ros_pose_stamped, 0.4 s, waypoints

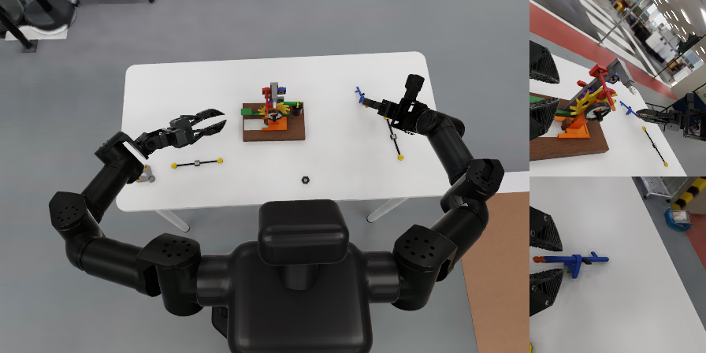R 635 -325 47, 62 34 -71, -5 -88 -47, 20. L 513 193 187, 46 -83 -31, -78 -21 -59, 17. Camera -24 57 1250, 30 0 -95, -2 -100 -1
right_pose: {position: {x: 0.6351, y: -0.3251, z: 0.0469}, orientation: {x: -0.918, y: 0.104, z: -0.313, w: 0.221}}
right_gripper: {position: 0.0205}
left_pose: {position: {x: 0.5129, y: 0.1928, z: 0.1870}, orientation: {x: 0.524, y: -0.618, z: 0.574, w: 0.116}}
left_gripper: {position: 0.0174}

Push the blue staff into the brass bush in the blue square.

right_pose: {position: {x: 0.6432, y: -0.3204, z: 0.0393}, orientation: {x: -0.918, y: 0.105, z: -0.314, w: 0.221}}
right_gripper: {position: 0.0213}
left_pose: {position: {x: 0.5130, y: 0.1929, z: 0.1870}, orientation: {x: 0.524, y: -0.618, z: 0.574, w: 0.116}}
left_gripper: {position: 0.0185}
